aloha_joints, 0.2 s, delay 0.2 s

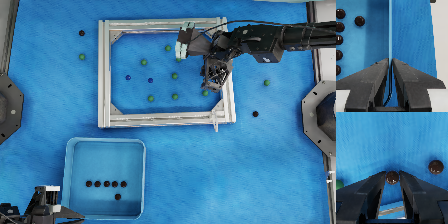R joints -21 13 33 3 33 -11, 129 -115 16, 4 19 -98, 98 -22 0, 14. L joints -65 8 44 -104 -44 54, -258 193 62, 0 -73 -68, -100 0 0, 3. Camera -159 11 791, 21 -3 -98, 2 -100 3
[-1.127, 0.142, 0.773, -1.816, -0.765, 0.939, 0.04, -0.366, 0.235, 0.570, 0.055, 0.573, -0.187, 0.22]

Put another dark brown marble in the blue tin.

[-1.127, 0.142, 0.773, -1.816, -0.765, 0.939, 0.00, -0.362, 0.198, 0.558, 0.052, 0.622, -0.180, 0.05]
